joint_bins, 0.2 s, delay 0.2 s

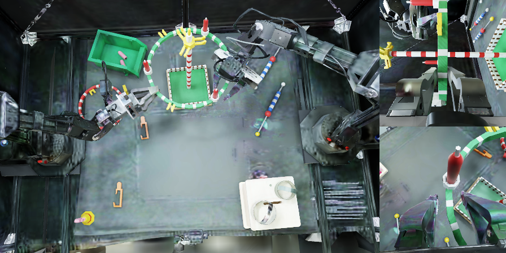R joints -41 3 16 49 75 -106, 122 -93 205, -54 46 -71, 65 76 -1, 33. L joints 4 -3 65 -33 -68 -75, 132 104 193, 56 -83 1, -1 -1 -100, 14. Camera -165 19 1052, 21 -1 -98, -4 -100 0

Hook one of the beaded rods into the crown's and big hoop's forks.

117 125 121 124 142 129 149 128 128 128 128 128 128 0
